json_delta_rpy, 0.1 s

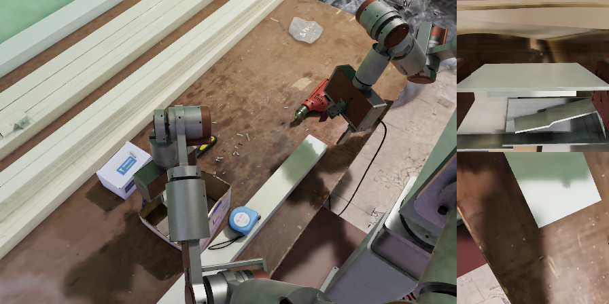R 292 -158 129, 12 22 -97, 89 -46 0, 78. L 542 231 70, 10 -1 -99, -12 -99 0, 57. Camera 141 504 914, 35 -45 -82, -79 -61 0

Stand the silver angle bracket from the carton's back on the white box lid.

{"right": {"grip": 0.91}, "left": {"position": {"x": 0.0, "y": 0.9, "z": 5.0}, "grip": 0.20}}
